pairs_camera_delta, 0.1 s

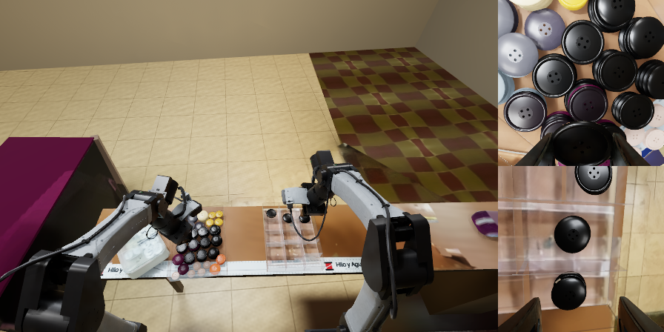R 181 141 825, -25 49 83, -7 -87 49, 49. L -203 221 773, 24 55 80, 81 34 -47, 35. Camera 815, 1 -65 -76

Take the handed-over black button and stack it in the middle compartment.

R: position x=-52 y=-13 z=-40 rotation rx=+7.9 ry=-24.0 rz=+5.7 grip=+1 | L: position x=+62 y=-45 z=-21 rotation rx=+2.5 ry=+22.2 rz=-13.0 grip=-4
